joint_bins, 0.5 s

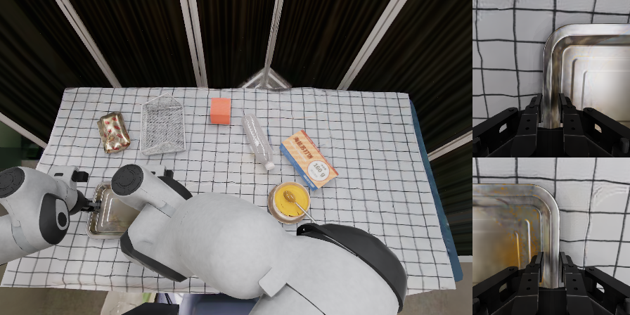R joints 32 32 17 -117 -17 147 14, 389 197 28, 0 0 -100, 2 -100 0, 20. L joints 38 11 -11 -152 6 164 -25, 378 434 29, 2 0 -100, 3 -100 0, 20. Camera 246 -22 855, 37 0 -93, 3 -100 1

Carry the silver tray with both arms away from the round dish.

128 128 128 128 128 128 128 0 128 128 128 128 128 128 128 0
